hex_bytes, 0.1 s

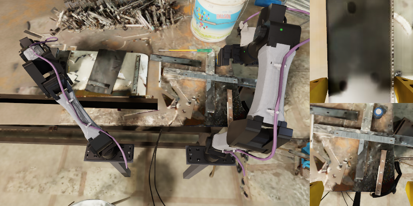R 300 519 461, -1 88 47, 100 1 -1, 93. L -505 790 629, -3 91 41, 100 2 1, 74. Camera 803, 1 88 48, 100 -1 0

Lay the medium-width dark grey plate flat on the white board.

8008008008008008000007F78028038057F4803A38
